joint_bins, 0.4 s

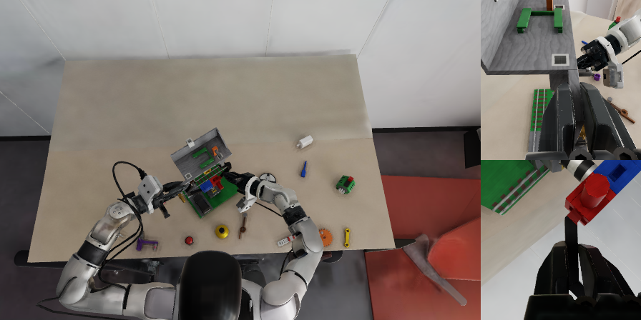R joints -60 -39 44 23 -81 -37 -12, 380 8 108, 47 81 -36, -45 57 69, 10. L joints -13 100 4 -23 -91 20 -29, 292 125 246, 57 -76 -32, -80 -60 0, 8. Camera 26 -43 1092, 38 1 -92, 4 -100 1

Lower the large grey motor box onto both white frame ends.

128 128 128 128 128 128 128 0 127 125 121 126 133 124 130 0
